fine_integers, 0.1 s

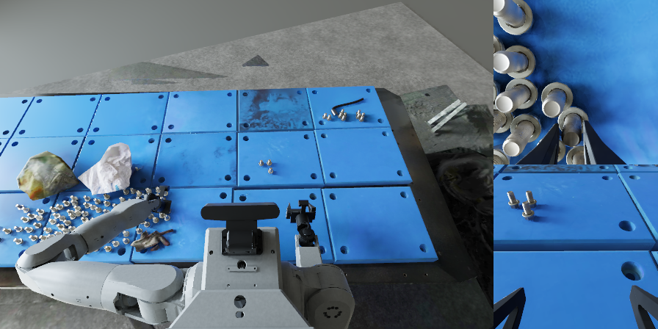R 442 -254 159, 92 0 -40, 0 -100 0, 89. L 459 419 98, 28 -5 -96, -16 -99 0, 20. Camera -90 -26 1371, 54 2 -84, 0 -100 -2
44176,-25437,15932,26256,55,17219,8907,45916,41941,9828,30764,-2509,4399,1995

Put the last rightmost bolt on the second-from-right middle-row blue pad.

44275,-25634,15932,26256,55,17219,8907,46012,41913,10519,30771,-2506,4438,840
